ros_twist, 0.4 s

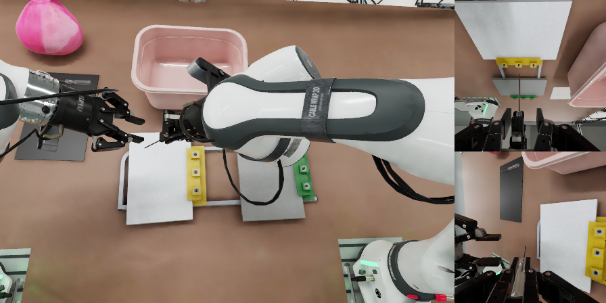R 288 52 241, -1 67 -75, 1 -75 -67, 10. L 303 114 253, 2 -75 -66, 100 1 1, 38. Camera 10 -9 859, 37 -11 -92, -4 -99 10

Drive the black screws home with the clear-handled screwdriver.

right_twist: {linear: {x: -0.003, y: -0.003, z: -0.001}, angular: {x: 0.00, y: 0.00, z: 0.00}}
right_gripper: {position: 0.000}
left_twist: {linear: {x: -0.002, y: 0.048, z: 0.045}, angular: {x: 0.00, y: 0.00, z: 0.00}}
left_gripper: {position: 0.038}
